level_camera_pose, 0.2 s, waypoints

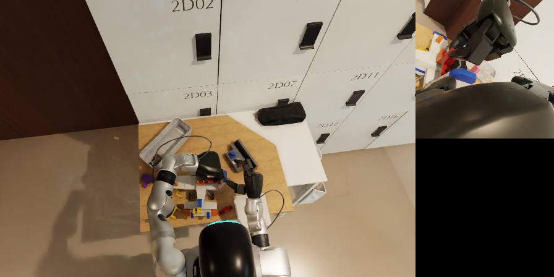R 83 930 358, -86 12 49, 27 -71 65, 74, tips -33 39 131, -34 124 127, -56 43 54. L 5 962 340, 0 99 -16, 100 -1 -3, 16, tips 6 72 129, 2 94 130, 43 42 58. Camera 1115, 0 88 47, 100 0 0
R521733340414512549527429565074t500500500i500500500m500500500 L501740335500599484600499497016t500500500i500500500m500500500

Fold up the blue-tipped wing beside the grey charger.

R521732340414512549527429565079 L501742335500599483600499497000
